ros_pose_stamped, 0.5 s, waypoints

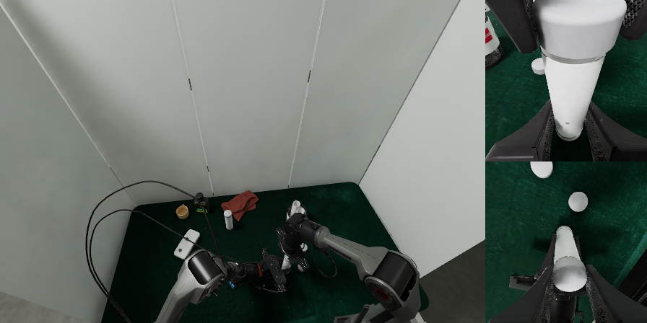R 230 -137 141, -3 -2 -100, -91 -42 3, 34. L 230 -135 47, 24 -87 -43, -96 -27 0, 31. Camera -80 37 975, 70 -4 -71, -8 -100 -3
right_pose: {position: {x: 0.2299, y: -0.1366, z: 0.1409}, orientation: {x: 0.842, y: -0.540, z: -0.007, w: 0.015}}
right_gripper: {position: 0.0338}
left_pose: {position: {x: 0.2303, y: -0.1353, z: 0.0472}, orientation: {x: 0.675, y: -0.510, z: 0.425, w: 0.322}}
left_gripper: {position: 0.0312}

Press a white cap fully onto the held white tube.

right_pose: {position: {x: 0.2305, y: -0.1372, z: 0.1357}, orientation: {x: 0.844, y: -0.537, z: -0.005, w: 0.015}}
right_gripper: {position: 0.0000}
left_pose: {position: {x: 0.2301, y: -0.1351, z: 0.0470}, orientation: {x: 0.675, y: -0.510, z: 0.424, w: 0.322}}
left_gripper: {position: 0.0000}
